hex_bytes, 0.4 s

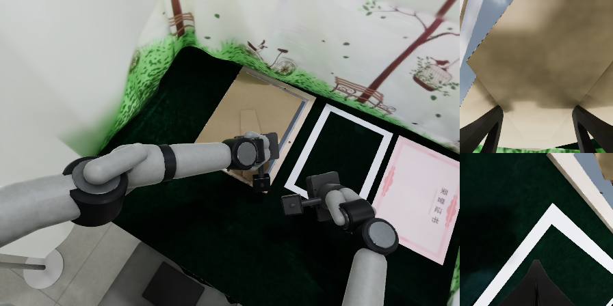R 204 808 198, -18 93 31, -19 -34 92, 0. L 65 840 336, -5 91 40, -99 -1 -11, 63. Camera 871, 0 94 35, 100 0 0

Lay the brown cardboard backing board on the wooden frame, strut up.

800800800800800800FFF8147F27F78007F381920B
